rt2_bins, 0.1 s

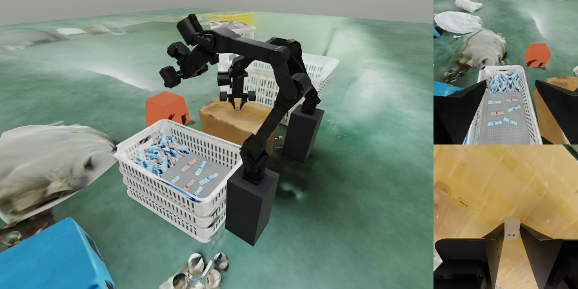R 321 -89 304, 7 -16 -98, -83 -55 3, 21. L 346 313 566, 77 0 -64, 1 -100 2, 86. Camera -222 835 841, 48 -65 -59, -81 -59 0

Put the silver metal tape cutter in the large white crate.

0 127 126 142 128 128 128 232 128 128 128 128 128 128 0
